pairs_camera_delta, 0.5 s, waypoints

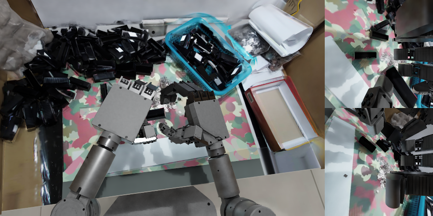R 13 16 564, -80 9 60, -20 89 -41, 51, tips -60 -61 140, -71 -119 138, -47 -138 137, -6 -90 64. L -52 15 562, 11 34 94, -5 -94 34, 20, tips -57 92 118, -59 123 118, -31 132 119, -11 105 33. Camera 655, 13 -36 -92

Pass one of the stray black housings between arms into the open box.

R: position x=-7 y=-3 z=+1 rotation rx=+0.0 ry=+0.1 rz=-0.1 grip=-31 thumb thumb_x=-1 thumb_y=-13 thumb_z=-10 index index_x=+7 index_y=+15 index_z=-10 middle middle_x=+12 middle_y=+28 middle_z=-19 ring ring_x=+0 ring_y=+0 ring_z=+0 | L: position x=+0 y=+1 z=+1 rotation rx=-0.3 ry=-0.3 rz=+0.0 grip=-1 thumb thumb_x=+0 thumb_y=+0 thumb_z=+0 index index_x=+0 index_y=+0 index_z=+0 middle middle_x=+0 middle_y=+0 middle_z=+0 ring ring_x=+0 ring_y=+0 ring_z=+0
